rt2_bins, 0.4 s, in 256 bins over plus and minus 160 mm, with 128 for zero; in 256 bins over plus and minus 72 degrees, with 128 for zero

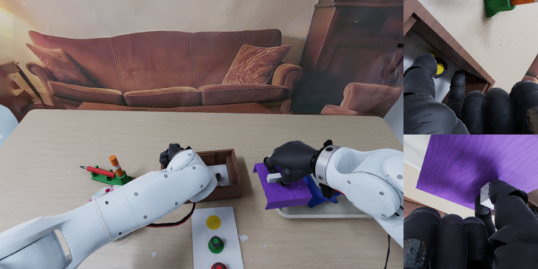R 420 -205 169, -13 49 -86, -99 -13 7, 12, tips 14 -136 185, 8 -159 187, -6 -136 119, 4 -134 105, 26 -135 103. L 507 90 52, -14 26 -96, 99 13 -11, 37, tips 11 129 194, 16 177 191, -1 143 106, 14 142 90, 39 133 86. Camera 89 -14 686, 69 0 -73, -1 -100 -1

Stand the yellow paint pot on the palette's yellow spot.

0 128 128 128 128 128 128 255 128 128 128 128 128 128 128 128 128 128 128 128 128 128 128 128 126 116 128 129 128 255 133 133 125 131 123 125 128 128 128 128 128 128 128 128 128
